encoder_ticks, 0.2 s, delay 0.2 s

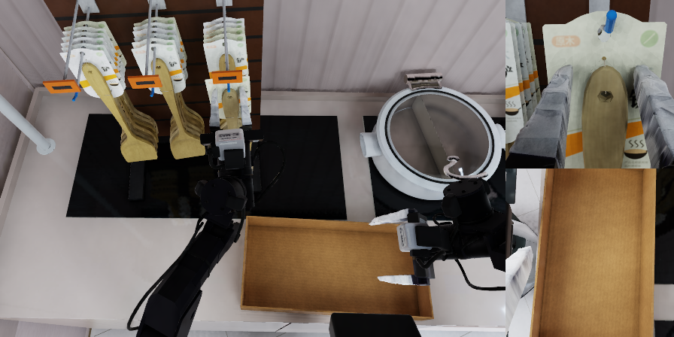R joints 35 99 -123 74 32 -49, 241 -73 328, 4 74 -67, 100 1 7, 100. L joints -26 99 -82 -53 28 16, 462 217 494, 90 11 42, 12 -99 1, 41. Camera 72 161 1042, 42 2 -91, 3 -100 0
2447,3178,653,2890,2418,1495,100,1755,3173,1120,1441,2366,2232,41

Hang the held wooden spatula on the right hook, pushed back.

2447,3178,653,2890,2418,1495,101,1834,3361,936,1353,2280,2232,42
